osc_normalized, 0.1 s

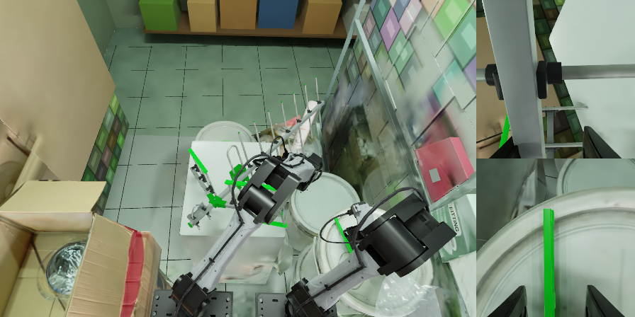R 241 -345 921, 48 17 -86, 32 -95 -1, 39. L 455 -42 961, 55 73 -41, -32 -27 -91, 37. Camera -85 24 1839, 54 0 -84, 3 -100 1

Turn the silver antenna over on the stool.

[0.000, 0.000, 0.000, 0.000, 0.000, 0.000, 0.19, 0.007, 0.002, 0.014, -0.006, -0.006, 0.004, 1.00]
